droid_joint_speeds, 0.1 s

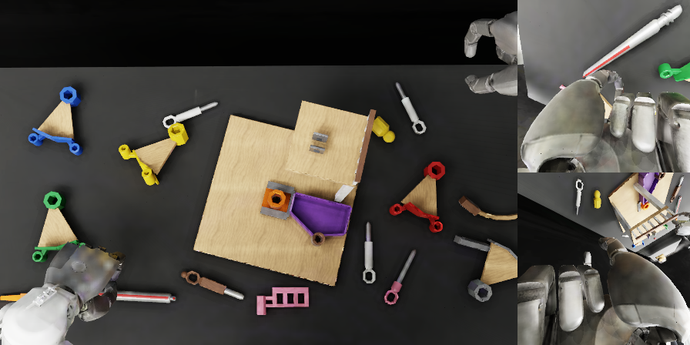R joints 69 -47 38 70 -113 32 10, 583 -268 250, 2 26 -97, -100 5 0, 30, tips -50 -75 196, -46 -112 196, -26 -77 96, -8 -80 90, 10 -86 79. L joints -17 -69 75 116 -127 11 -12, 271 273 45, -9 -7 -99, 100 2 -9, 0, tips -39 92 186, -40 96 186, -25 79 99, -6 81 93, 14 87 84. Camera 260 33 1030, 20 0 -98, 2 -100 0

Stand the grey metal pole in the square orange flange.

[0.00, 0.00, 0.00, 0.00, 0.00, 0.00, 0.00, 0.67, 0.000, 0.000, 0.000, 0.000, 0.000, 0.000, 0.000, 0.000, 0.000, 0.000, 0.000, 0.000, 0.000, 0.000, 0.000, -0.51, -0.27, 0.39, 0.04, -0.04, -0.11, 0.09, 1.00, 0.000, 0.000, 0.000, 0.000, 0.000, 0.000, 0.000, 0.000, 0.000, 0.000, 0.000, 0.000, 0.000, 0.000, 0.000]
